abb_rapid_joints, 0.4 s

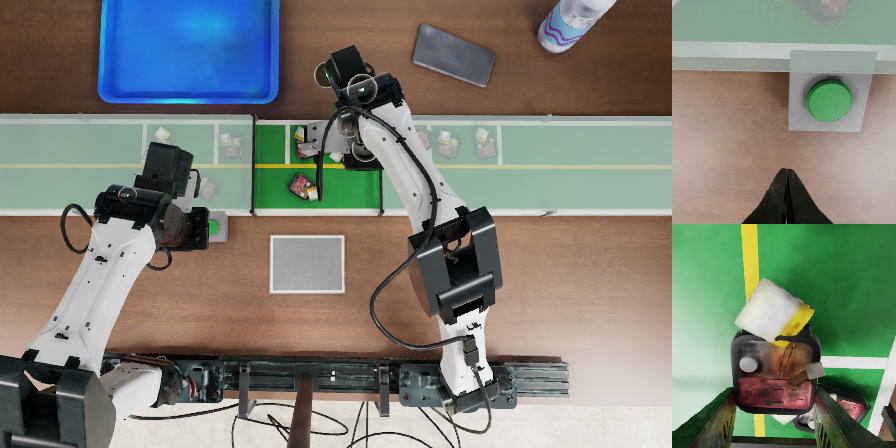R joints 23 130 107 -69 0 -68, 398 -78 70, -2 -2 -100, 100 2 -3, 37. L joints -9 88 56 -59 -1 -11, 245 213 91, -2 0 -100, 2 -100 0, 0. Camera 157 -17 998, 12 -2 -99, 2 -100 2
T_ROB_R: MoveAbsJ [23.4,129.7,106.8,-68.8,0.2,-68.4], vmax, fine, tool0;
T_ROB_R: g_MoveTo 36.6;
T_ROB_L: MoveAbsJ [-8.6,88.1,56.0,-59.0,-0.6,-10.6], vmax, fine, tool0;
T_ROB_L: g_MoveTo 0.0;

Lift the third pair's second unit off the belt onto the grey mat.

T_ROB_R: MoveAbsJ [36.0,109.6,81.5,-60.9,-0.5,-37.0], vmax, fine, tool0;
T_ROB_R: g_MoveTo 25.7;
